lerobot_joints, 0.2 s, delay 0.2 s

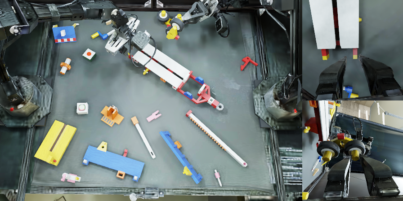R joints -65 39 7 -96 -103 -61, 264 -106 153, -63 77 8, -16 -23 96, 15. L joints 32 14 13 -14 55 73, 189 92 63, -11 -20 -97, -82 57 -2, 26. Camera -362 5 993, 35 0 -93, 1 -100 0
{"right_j1.pos": -65.1, "right_j2.pos": 38.8, "right_j3.pos": 7.0, "right_j4.pos": -96.3, "right_j5.pos": -103.1, "right_j6.pos": -61.4, "right_grip.pos": 24, "left_j1.pos": 31.9, "left_j2.pos": 14.4, "left_j3.pos": 13.5, "left_j4.pos": -14.2, "left_j5.pos": 54.7, "left_j6.pos": 73.4, "left_grip.pos": 43}

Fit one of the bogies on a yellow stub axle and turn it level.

{"right_j1.pos": -65.1, "right_j2.pos": 38.8, "right_j3.pos": 7.0, "right_j4.pos": -96.3, "right_j5.pos": -103.1, "right_j6.pos": -61.4, "right_grip.pos": 0, "left_j1.pos": 31.0, "left_j2.pos": 16.5, "left_j3.pos": 14.1, "left_j4.pos": -14.5, "left_j5.pos": 52.9, "left_j6.pos": 74.1, "left_grip.pos": 43}
